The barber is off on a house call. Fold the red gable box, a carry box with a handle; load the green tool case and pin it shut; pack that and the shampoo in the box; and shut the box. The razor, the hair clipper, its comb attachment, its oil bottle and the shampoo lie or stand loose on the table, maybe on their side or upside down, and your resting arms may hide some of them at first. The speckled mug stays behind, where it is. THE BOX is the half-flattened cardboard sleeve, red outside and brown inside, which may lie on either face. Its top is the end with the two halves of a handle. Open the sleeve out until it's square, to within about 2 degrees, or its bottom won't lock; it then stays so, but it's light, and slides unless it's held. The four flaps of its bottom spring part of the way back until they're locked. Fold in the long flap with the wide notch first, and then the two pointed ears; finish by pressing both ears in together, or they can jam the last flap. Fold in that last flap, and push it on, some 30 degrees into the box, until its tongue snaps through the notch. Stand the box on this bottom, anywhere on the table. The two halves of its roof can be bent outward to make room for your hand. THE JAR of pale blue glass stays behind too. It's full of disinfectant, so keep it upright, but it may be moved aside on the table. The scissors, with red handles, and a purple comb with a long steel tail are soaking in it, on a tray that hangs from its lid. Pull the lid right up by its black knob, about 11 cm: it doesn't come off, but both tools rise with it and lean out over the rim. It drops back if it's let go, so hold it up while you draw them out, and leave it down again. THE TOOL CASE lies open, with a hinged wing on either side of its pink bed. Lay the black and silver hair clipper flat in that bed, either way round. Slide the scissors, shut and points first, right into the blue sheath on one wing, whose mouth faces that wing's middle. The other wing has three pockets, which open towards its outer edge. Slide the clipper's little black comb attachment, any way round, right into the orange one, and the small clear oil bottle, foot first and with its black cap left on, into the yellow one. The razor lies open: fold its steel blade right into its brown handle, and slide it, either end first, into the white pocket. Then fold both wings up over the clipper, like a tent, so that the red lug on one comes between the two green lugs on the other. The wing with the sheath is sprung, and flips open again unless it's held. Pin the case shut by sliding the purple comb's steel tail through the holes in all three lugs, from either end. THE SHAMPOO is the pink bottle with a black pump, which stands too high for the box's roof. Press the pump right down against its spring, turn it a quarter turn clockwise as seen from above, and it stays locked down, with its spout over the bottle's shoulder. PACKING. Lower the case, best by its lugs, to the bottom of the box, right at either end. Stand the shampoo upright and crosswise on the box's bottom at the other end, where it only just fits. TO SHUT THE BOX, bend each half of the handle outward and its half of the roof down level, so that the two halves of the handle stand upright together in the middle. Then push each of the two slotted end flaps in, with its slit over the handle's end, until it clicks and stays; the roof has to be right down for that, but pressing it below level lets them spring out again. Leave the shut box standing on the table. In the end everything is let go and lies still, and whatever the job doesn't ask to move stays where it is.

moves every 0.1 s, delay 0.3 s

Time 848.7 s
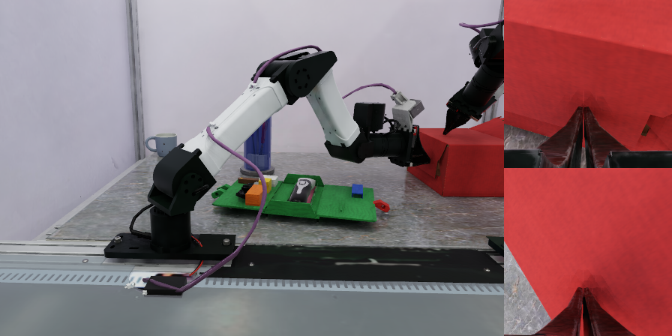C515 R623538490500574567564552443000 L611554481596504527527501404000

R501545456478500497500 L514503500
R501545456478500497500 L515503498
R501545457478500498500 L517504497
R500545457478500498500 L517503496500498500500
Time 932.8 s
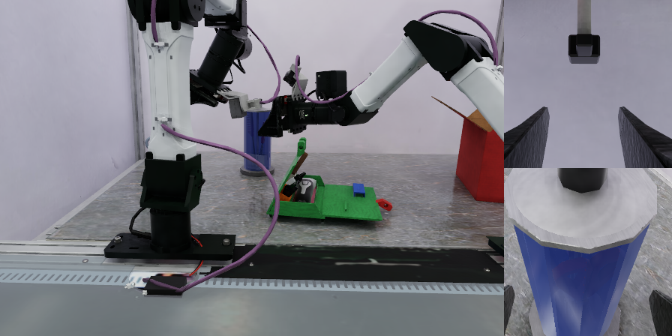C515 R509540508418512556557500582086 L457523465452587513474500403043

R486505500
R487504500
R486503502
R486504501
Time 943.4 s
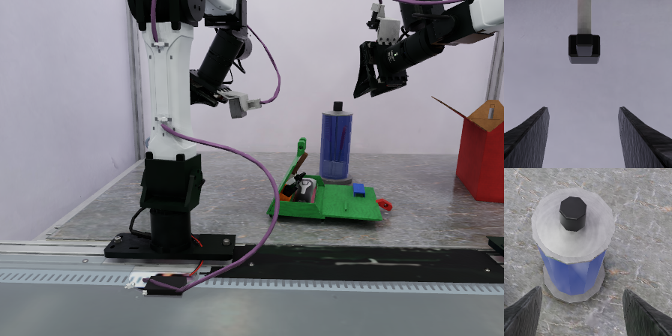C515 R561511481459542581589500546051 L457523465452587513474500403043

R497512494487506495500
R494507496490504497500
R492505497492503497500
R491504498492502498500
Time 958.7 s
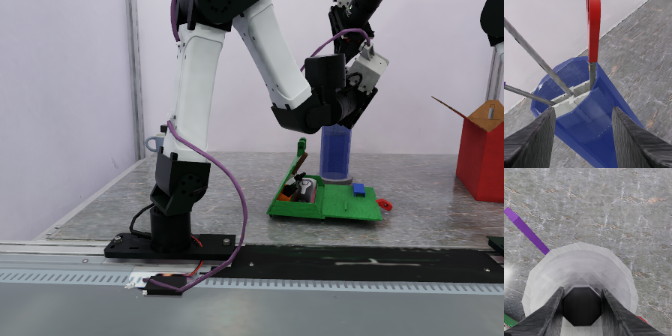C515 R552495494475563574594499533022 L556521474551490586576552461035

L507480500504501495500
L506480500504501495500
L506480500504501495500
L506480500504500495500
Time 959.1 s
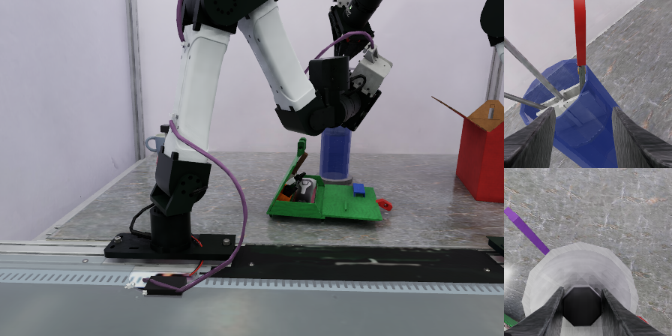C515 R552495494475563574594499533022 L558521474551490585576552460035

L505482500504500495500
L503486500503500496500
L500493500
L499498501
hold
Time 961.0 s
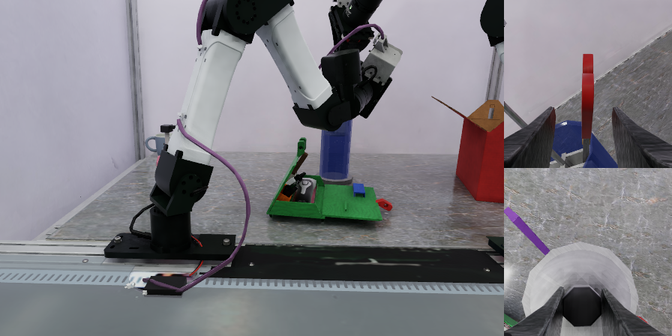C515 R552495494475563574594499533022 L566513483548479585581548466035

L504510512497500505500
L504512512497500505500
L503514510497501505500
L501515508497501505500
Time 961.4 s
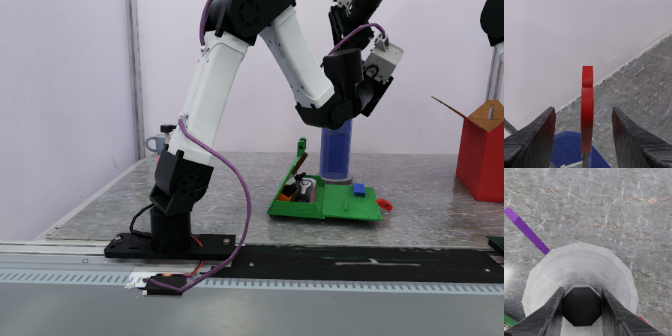C515 R552495494475563574594499533022 L568513485548479585581549466035

L500515506497501505500
L500514505497500505500
L500513504497500504500
L500513504497500504500
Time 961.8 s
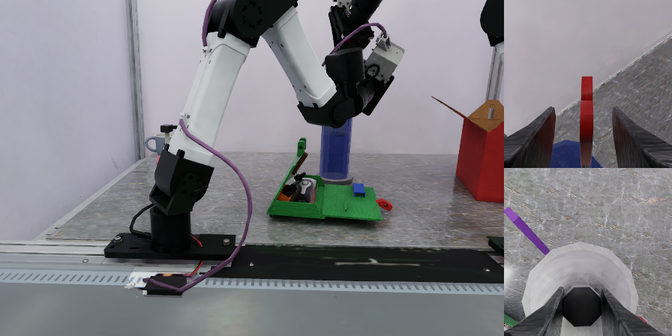C515 R552495494475563574594499533022 L568513486548480585580549466035

L499512503498500504500
L499508503498500503500
L499504501
hold
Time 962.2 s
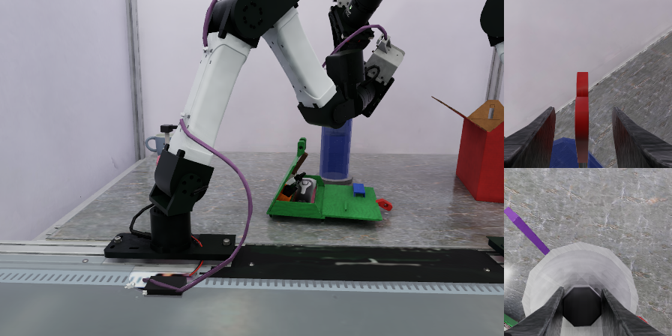C515 R552495494475563574594499533022 L568515487549482585579551465035

hold
L500498499
L500498499
L500498499
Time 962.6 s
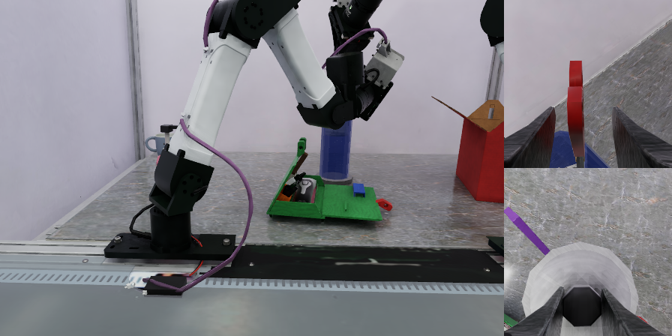C515 R552495494475563574594499533022 L568517487549484586578552465035

L500498499
L500498499
L500498499
L500498500
L499498500
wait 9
L500498500501500499465
L500499500501500499465
L500499500501500499478
L501501499500501500494
L500501500500500501494
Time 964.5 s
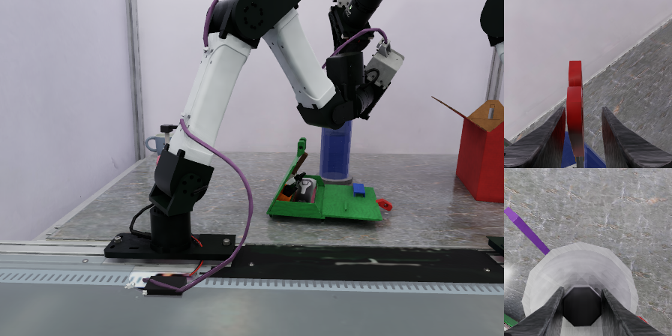C515 R552495494475563574595499533022 L568516488548483586579551466007

L500501500500500501494
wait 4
L504495498
L507488496
L510481495
L513474494
L514468492
L516463490501502497494
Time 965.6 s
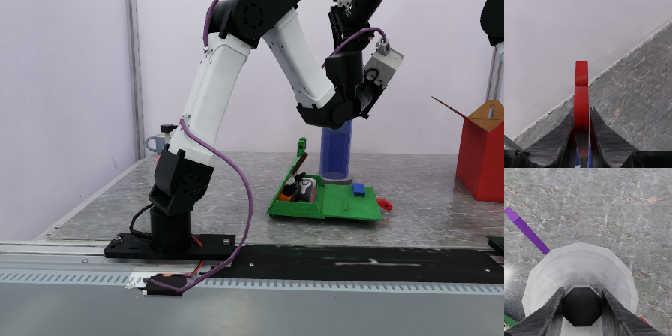C515 R552495494475563574595499533022 L568516488549484586578552465007

L517459489501502496494
L516459488501502497494
L525469485
L534478481500501500494
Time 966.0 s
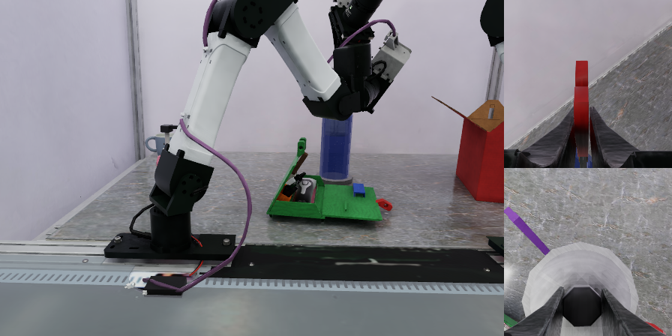C515 R552495494475563574595499533022 L571512487548485587577554466007

L537486480
L535504487500503509494
L526526499499504519494
L517539509500504527494
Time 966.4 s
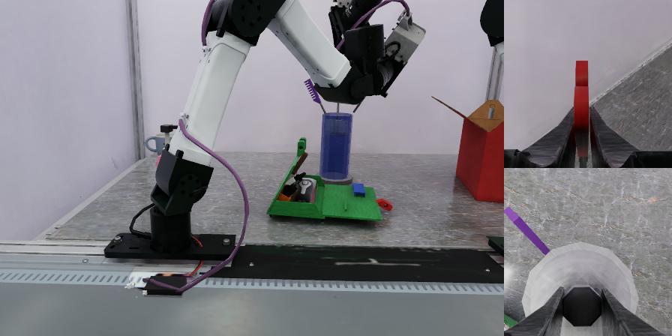C515 R552495494475563574595499533022 L578501483549481585579552466007

L514539512501506530494
L513536513502508530494
L513533512503510529494
L513534511503511529494
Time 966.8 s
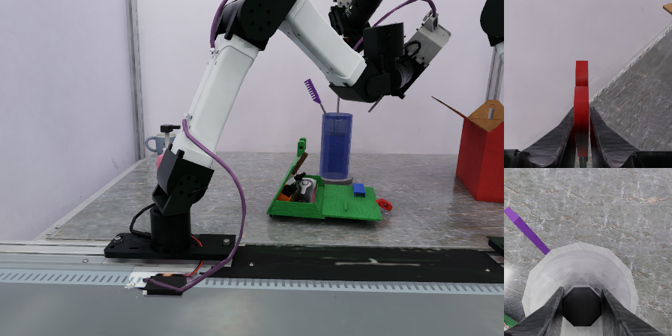C515 R552495494475563574595499533022 L587507480557489582567564462007

L513537509503512529494
L513539508503513529494
L512540507503514528494
L510539506502515528494
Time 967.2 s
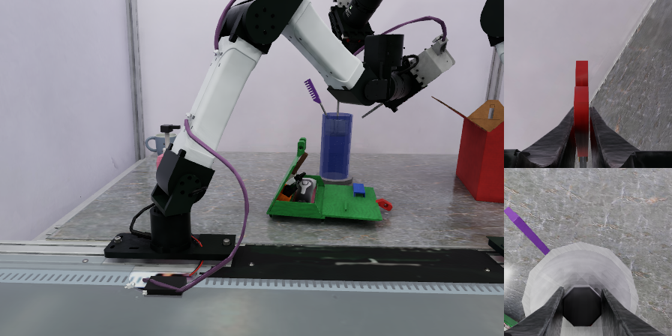C515 R552495494475563574595499533022 L589515483565502576544581460007

L509539505502516527494
L508540504502517526494
L507541503501518525494
L506544501501519525494
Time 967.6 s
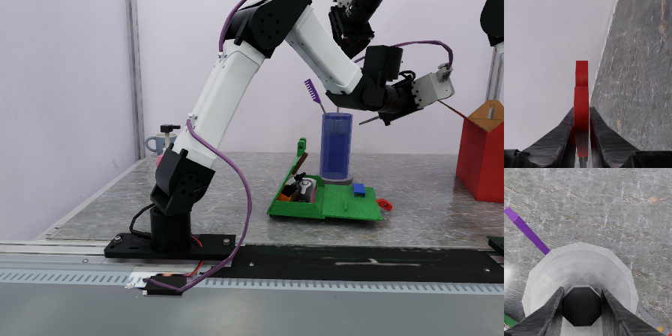C515 R552495494475563574595499533022 L592526485572518567516590459007

L505545499500520525494
L503544497500521523494
L502544495499522522494
L500545492498523521494
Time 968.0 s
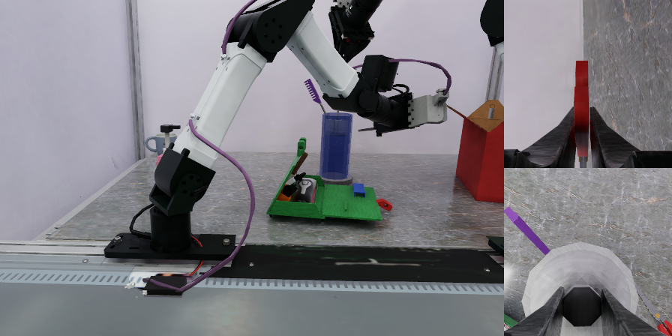C515 R552495494475563574595499533022 L593537485577534555488591460007

L500546491498524520494
L498546488497525519494
L497544486496525517494
L497535487496520513494
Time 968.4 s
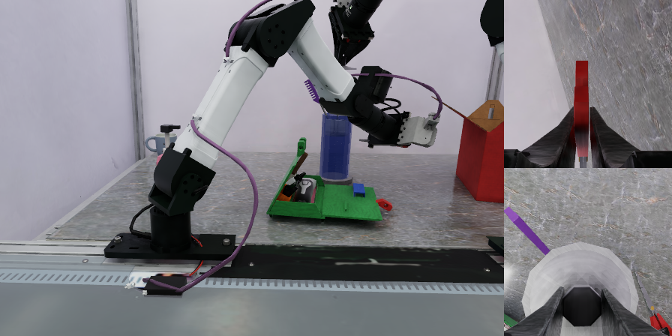C515 R552495494475563574595499533022 L592548484578549539464587465007

L499523490496513509494
L501513492497508505494
L502514495498505503494
L502518497498503502494
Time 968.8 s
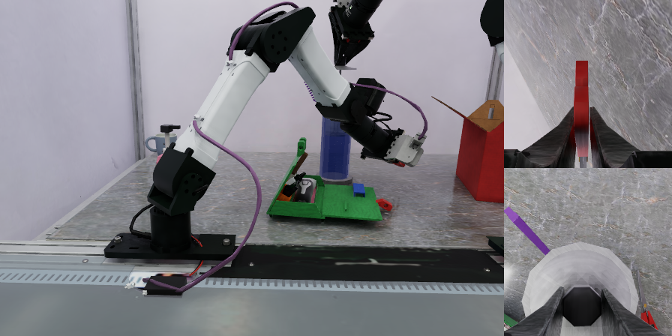C515 R552496494475563574595499533022 L590558482577559524447580472007

L501519498498502502494
L501522498498501501494
L501519499
L501517499
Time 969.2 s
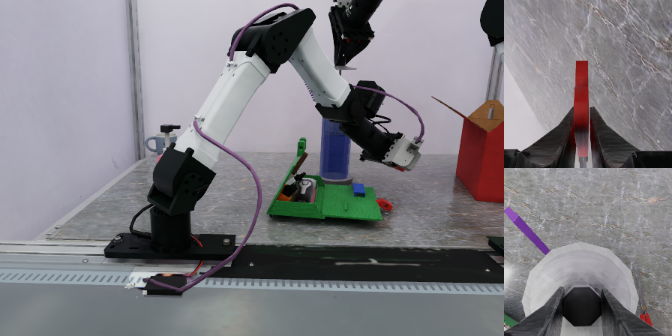C515 R552496494475563574595499533022 L591559481577561522445579474007

L500519498
L499521497
L498524496497501501494
L498524496497501502494
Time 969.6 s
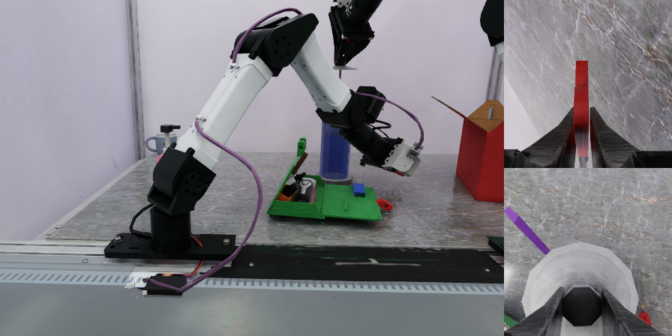C515 R552496494475563574595499533022 L591562481577560522445580475007

L497522495497501502494
L497519496497501502494
L497515496497501501494
L497515496497501501494
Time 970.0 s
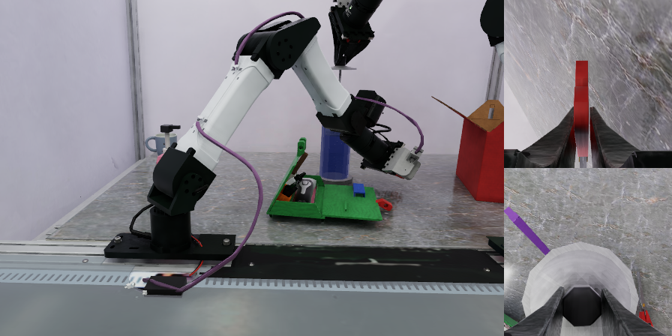C515 R552496494475563574595499533022 L592564481577560522445580475007

L497515496497501502494
L497515496497501502494
L496515496497500502494
L497511497
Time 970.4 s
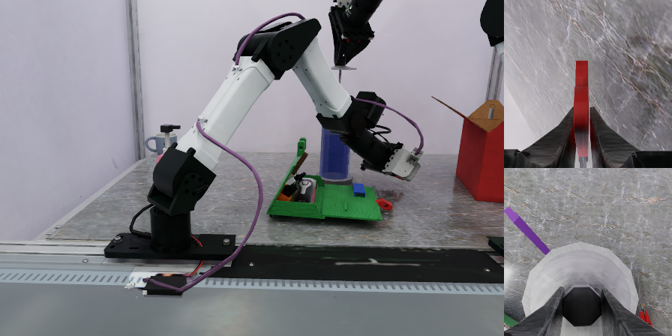C515 R552496494475563574595499533022 L592565481577560521445580475007

L498506498
hold
hold
L500500500500500500514
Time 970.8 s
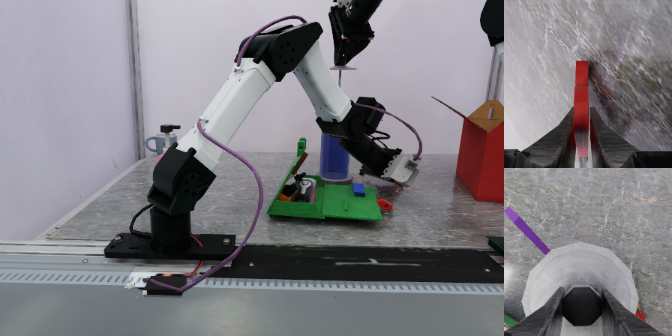C515 R552496494475563574595499533022 L591568480576562520444578473007

L500500500500500500514
L500500500500500500513
hold
hold
hold
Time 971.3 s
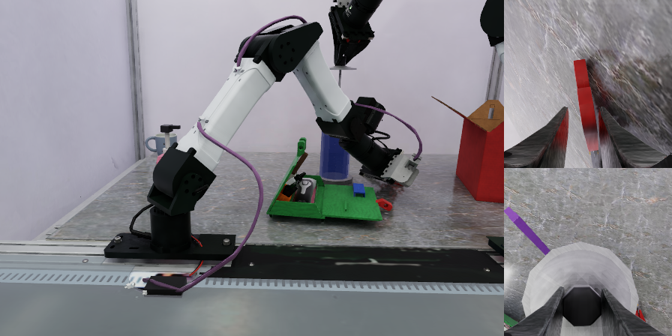C515 R552496494475563574595499533022 L591568480576562520444578473019

hold
L484482496
L469465491
L469443485498498497500
L476423481496495494500
